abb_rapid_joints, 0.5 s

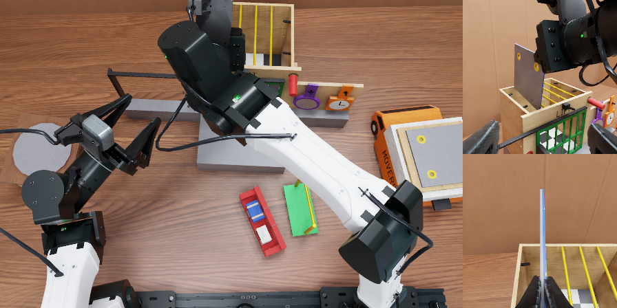R joints 45 113 110 -27 46 22, 469 49 327, 94 -7 -34, -7 -100 1, 4. L joints 10 57 24 45 50 -9, 311 178 306, 76 -64 14, -65 -76 1, 60. Camera 32 31 893, 33 0 -94, -2 -100 0
T_ROB_R: MoveAbsJ [45.4,113.2,110.4,-26.8,45.8,21.8], vmax, fine, tool0;
T_ROB_R: g_MoveTo 3.8;
T_ROB_L: MoveAbsJ [10.3,57.3,23.7,45.1,50.0,-9.0], vmax, fine, tool0;
T_ROB_L: g_MoveTo 59.6;

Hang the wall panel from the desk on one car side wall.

T_ROB_R: MoveAbsJ [44.5,119.6,112.9,-31.8,42.9,27.8], vmax, fine, tool0;
T_ROB_R: g_MoveTo 0.0;
